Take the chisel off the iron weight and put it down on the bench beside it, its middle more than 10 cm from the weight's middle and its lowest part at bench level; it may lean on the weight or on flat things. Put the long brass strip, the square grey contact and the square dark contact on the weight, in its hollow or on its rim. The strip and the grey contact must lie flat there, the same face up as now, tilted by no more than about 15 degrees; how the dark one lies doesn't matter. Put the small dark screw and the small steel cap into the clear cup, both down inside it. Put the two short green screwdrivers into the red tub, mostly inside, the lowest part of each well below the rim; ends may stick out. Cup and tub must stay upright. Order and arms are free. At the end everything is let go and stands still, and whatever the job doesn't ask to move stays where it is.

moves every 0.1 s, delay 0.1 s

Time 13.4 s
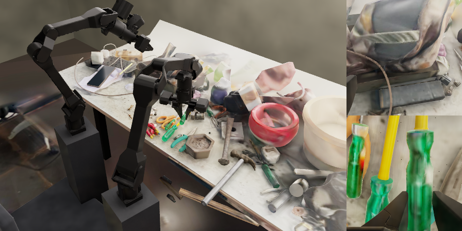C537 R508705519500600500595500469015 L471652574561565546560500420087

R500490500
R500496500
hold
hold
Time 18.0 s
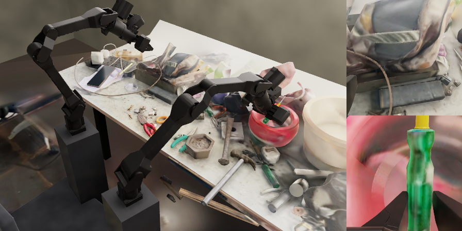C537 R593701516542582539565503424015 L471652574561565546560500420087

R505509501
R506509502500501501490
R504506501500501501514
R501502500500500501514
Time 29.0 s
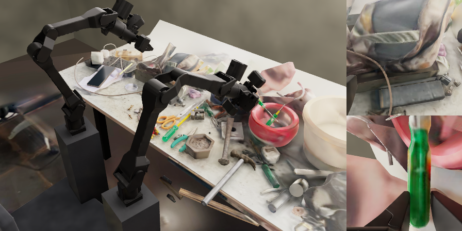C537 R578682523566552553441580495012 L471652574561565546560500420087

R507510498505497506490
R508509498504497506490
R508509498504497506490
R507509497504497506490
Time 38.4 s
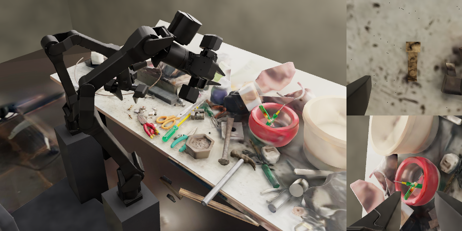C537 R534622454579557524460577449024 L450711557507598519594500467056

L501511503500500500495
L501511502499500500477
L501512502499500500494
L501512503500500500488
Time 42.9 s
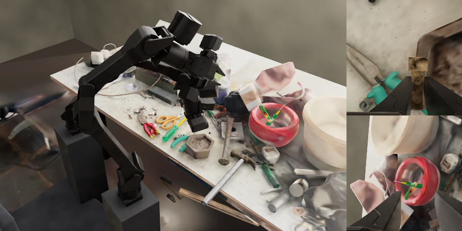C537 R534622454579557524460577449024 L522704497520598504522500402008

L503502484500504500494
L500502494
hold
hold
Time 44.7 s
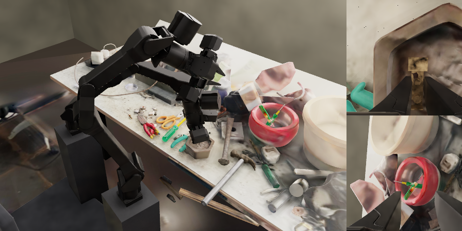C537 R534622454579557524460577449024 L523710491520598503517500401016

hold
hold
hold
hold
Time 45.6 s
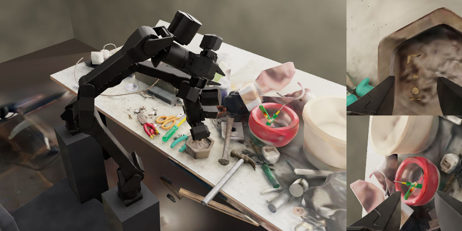C537 R534622454579557524460577449024 L524706492520598503517500401038

L500498500
hold
hold
hold
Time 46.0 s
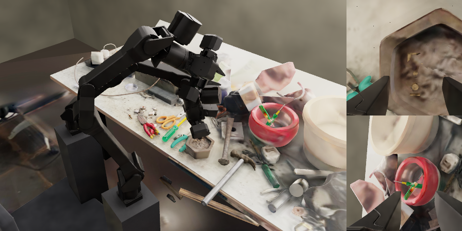C537 R534622454579557524460577449024 L523705492520598503516500401039

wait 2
L500499502
L498500511500501501500
L495498523501503501500
L492497535501504501500
L488497544501506502500
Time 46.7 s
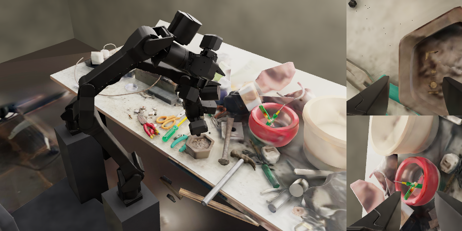C537 R534622454579557524460577449024 L522704498519598503513500401039

L482498551501507502500
L475499555501508502500
L469501557500509502500
L462502557500509502500
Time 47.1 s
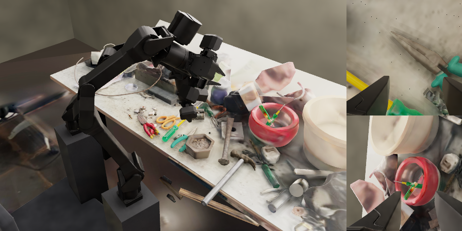C537 R534622454579557524460577449024 L512703521516599501502501400039

L456504555500510502500
L451505550500510501500
L447507545500510500500
L444510538500510500500
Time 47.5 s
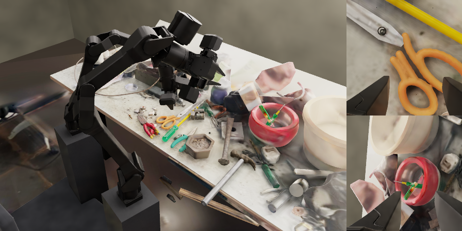C537 R534622454579557524460577449024 L495704539515599498490500400039

L444512531499510499500
L446513522499510499500
L449513516500508498500
L455513510500507498500
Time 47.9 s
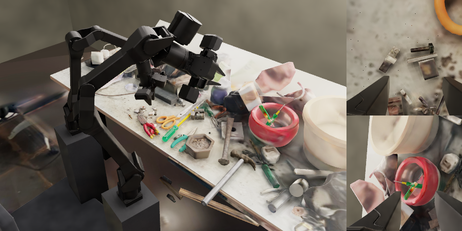C537 R534622454579557524460577449024 L473708551516599495477498403039

L461512507500507498500
L468510503500506499500
L477508501501504499500
L487505500
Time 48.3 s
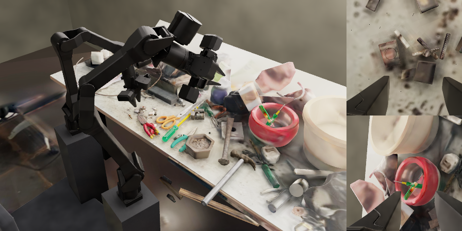C537 R534622454579557524460577449024 L457712553518598493468499405039

L495502500
hold
hold
hold
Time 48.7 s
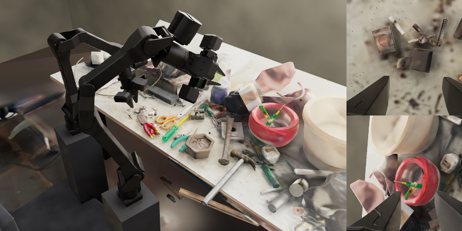C537 R534622454579557524460577449024 L456713553518598493468500405039

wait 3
L501505500500502500500
L502509499500504500500
L503512498500505500500
L503512498500505500500
L502512499
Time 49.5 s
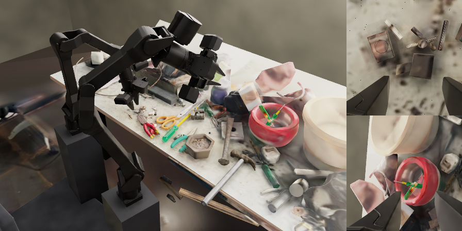C537 R534622454579557524460577449024 L457716552518598493463500407039

L501511499
L501507499
L501505499
L501505500
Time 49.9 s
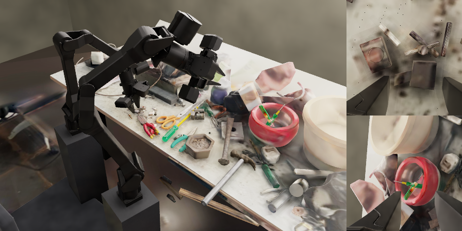C537 R534622454579557524460577449024 L457719552518598492461500408039

L501503500500500500461
L500501500500499500461
L500499499500500500474
L499499500500500500477
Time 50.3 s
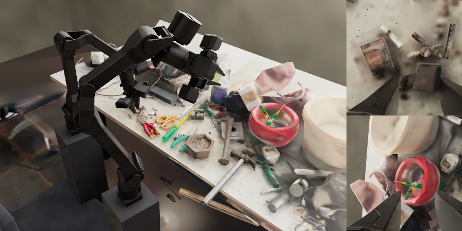C537 R534622454579557524460577449024 L458720552519598492461500408025

L500499500500500500477
L500500500500500500477
L500495500
L500490500
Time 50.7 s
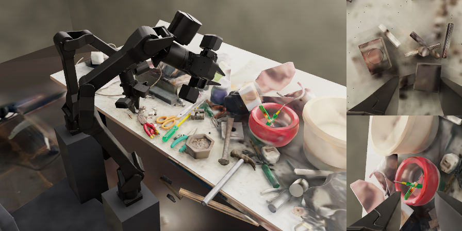C537 R534622454579557524460577449024 L457720552518598492462500408025

L501487500
L500487500
L500487500
L500487500
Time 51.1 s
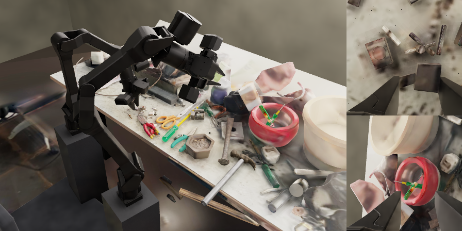C537 R534622454579557524460577449024 L457715552518598492462500408025

L500493500
L500497501
hold
hold
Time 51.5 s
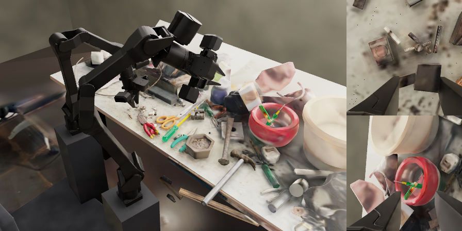C537 R534622454579557524460577449024 L457712552519598492462500408025

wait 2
L503499500
L509497499
L518494498500501500490
L528491497
L537489494500502500490
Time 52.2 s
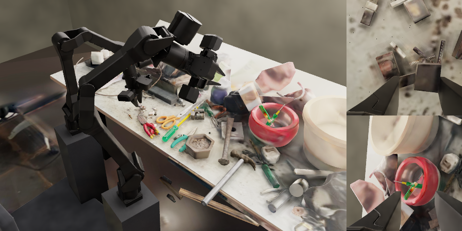C537 R534622454579557524460577449024 L463711552519598492460500408025

L544488489
L550487484500502500490
L554487478501502499490
L556488470501503499490
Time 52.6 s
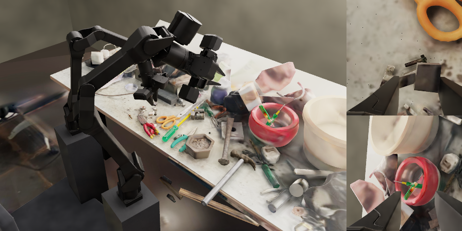C537 R534622454579557524460577449024 L484706546519598492457501410025

L557489462500502499490
L556491456499502499490
L552494449499502498490
L547496444500503498490
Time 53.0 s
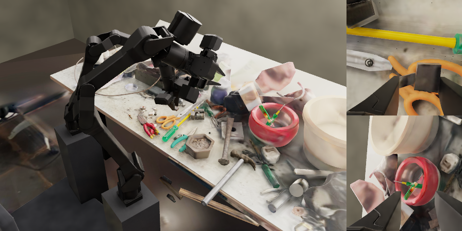C537 R534622454579557524460577449024 L506703529520598491454501411025

L541497440499503498490
L535499440
L527501441499502499490
L520502444
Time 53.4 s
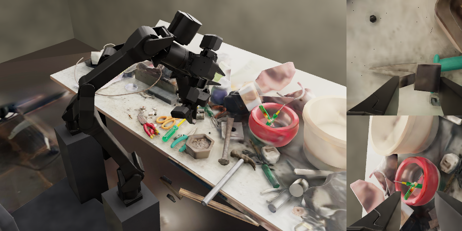C537 R534622454579557524460577449024 L520702508521597490452501413025

L515503450499502499490
L510503460
L506502471499501499490
L503502483
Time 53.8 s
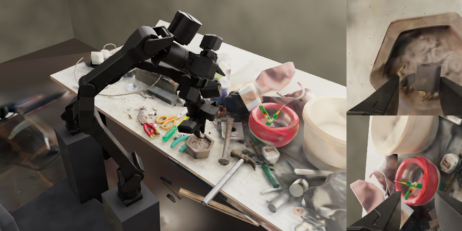C537 R534622454579557524460577449024 L525704489522597488449501414025

L502501494
hold
hold
hold
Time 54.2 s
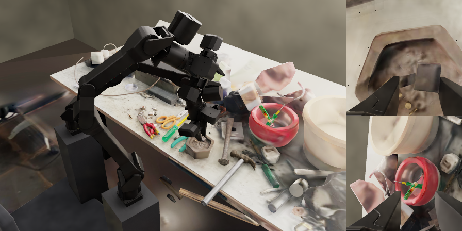C537 R534622454579557524460577449024 L526704486523597488449501414025

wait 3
L501505498
L503509498
L502508499
L502507499
L502507500
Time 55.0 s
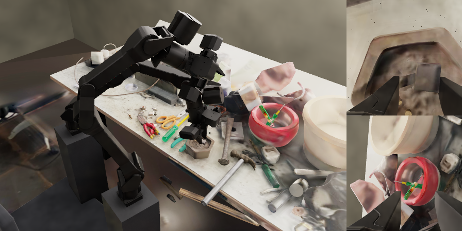C537 R534622454579557524460577449024 L527707486523597488449501414025

L502508499
L502507499
L501506499
L500504500500500500514
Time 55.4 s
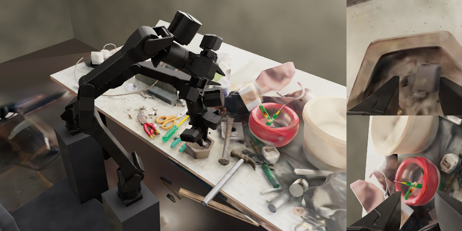C537 R534622454579557524460577449024 L528709485523597488449501414025

L500502500500500500514
L500500500500500500514
hold
hold
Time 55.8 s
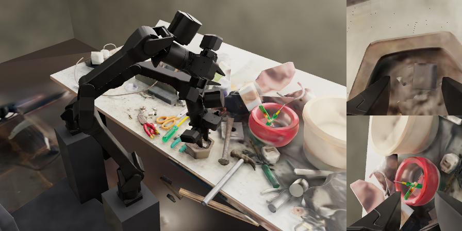C537 R534622454579557524460577449024 L528710485523597488449501414037

hold
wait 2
L499495501
L497489502
L496485502500500500505
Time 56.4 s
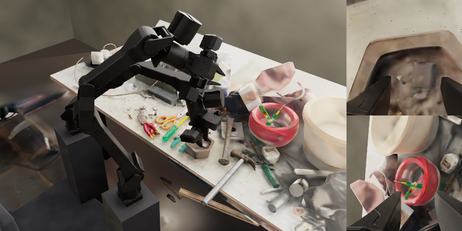C537 R534622454579557524460577449024 L527709485522597488449501414037

L496484502500500500505
L498491501
L499497500
hold
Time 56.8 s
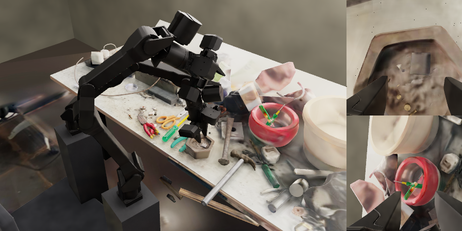C537 R534622454579557524460577449024 L526705486522597488449501414042

hold
hold
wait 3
L500499503499499500500
L499499510500497500500
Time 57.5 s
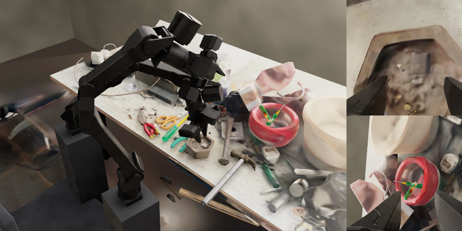C537 R534622454579557524460577449024 L526704486522597488449501414042

L496499521500494501500
L493500532500491501500
L489501541500489501500
L484501548500487501500
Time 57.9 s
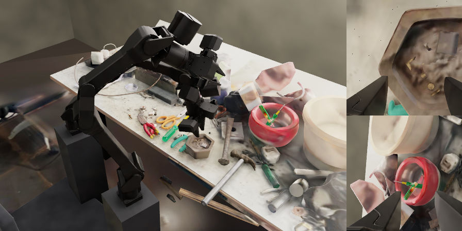C537 R534622454579557524460577449024 L523704498523597490459501409042

L479501551500485501500
L473503554500484502500
L467506555500483502500
L462507552500483502500
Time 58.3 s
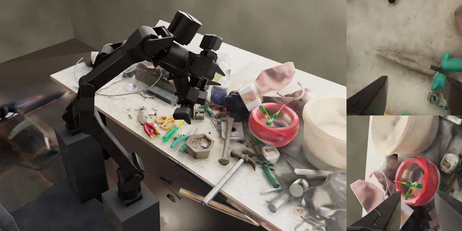C537 R534622454579557524460577449024 L513704519522597495480500402042

L457508549500483501500
L454510544500483501500
L453511538500483501500
L454513533500484502500
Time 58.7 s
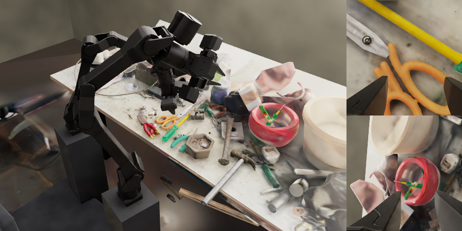C537 R534622454579557524460577449024 L495707537522598501504500400042

L457513526499486502500
L461512521499488501500
L467510515500490501500
L476507510500493500500
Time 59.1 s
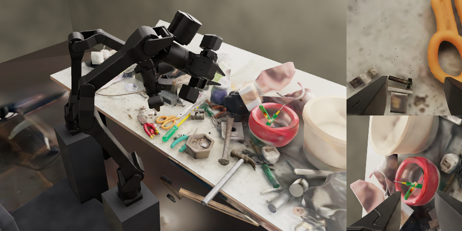C537 R534622454579557524460577449024 L479711545520598504521499402042

L485505505500496500500
L494502502
hold
hold
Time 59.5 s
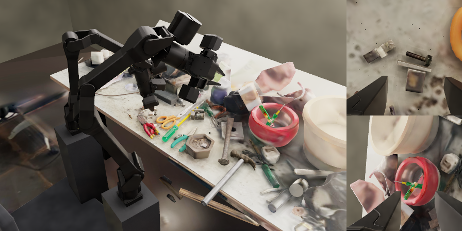C537 R534622454579557524460577449024 L476712547520598505525500403042

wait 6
L500505500500505500500
L501509500500510500500
L502512499500512500500
L502512499500511500500
